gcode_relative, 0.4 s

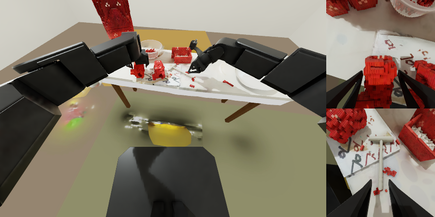R 676 -140 56, 33 43 -84, 81 -59 1, 36. L 715 167 48, 33 5 -94, 15 -99 0, 77. Base. Camera 219 27 397, 50 -1 -87, 0 -100 1

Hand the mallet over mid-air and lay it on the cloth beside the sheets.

T1 G91 G1 X-1.0 Y-7.8 Z-24.0 A-0.5 B0.6 C-0.2 S32.2
T2 G91 G1 X0.0 Y-0.3 Z0.0 A0.0 B0.0 C0.0 S77.5
